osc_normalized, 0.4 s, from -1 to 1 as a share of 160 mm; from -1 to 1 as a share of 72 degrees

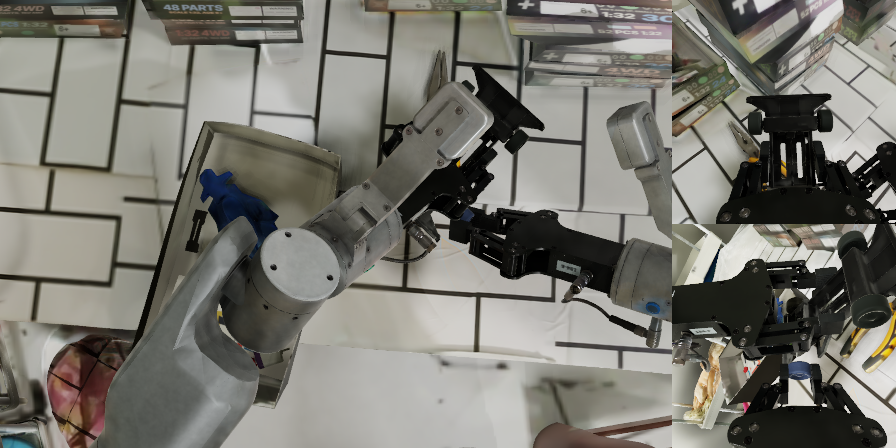R 423 -123 114, 42 82 -40, 46 -57 -68, 20. L 490 -119 135, 51 -64 -58, -78 -63 0, 38. Camera 271 10 1021, 18 -2 -98, -9 -100 0

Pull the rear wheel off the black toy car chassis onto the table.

[-0.055, -0.048, 0.003, 0.000, 0.000, 0.000, 1.00, -0.002, -0.004, 0.004, 0.000, 0.000, 0.000, 1.00]
